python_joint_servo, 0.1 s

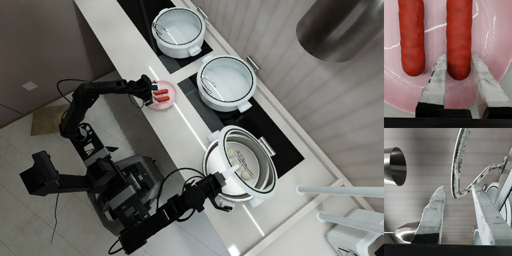R joints -6 109 -111 2 -1 90, 523 -379 386, 99 -10 -2, -2 0 -100, 35. L joints -16 133 -108 34 -6 7, 502 181 28, 46 -21 -86, -41 -91 1, 27. Camera 371 -336 1009, 19 24 -95, 79 -61 0
right.servo_j([-0.104, 1.907, -1.945, 0.031, -0.015, 1.577])
right.gripper.move(0.035)
left.servo_j([-0.279, 2.318, -1.889, 0.599, -0.103, 0.124])
left.gripper.move(0.027)

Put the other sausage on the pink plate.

right.servo_j([-0.108, 1.910, -1.950, 0.035, -0.014, 1.577])
right.gripper.move(0.034)
left.servo_j([-0.279, 2.318, -1.888, 0.597, -0.102, 0.126])
left.gripper.move(0.015)
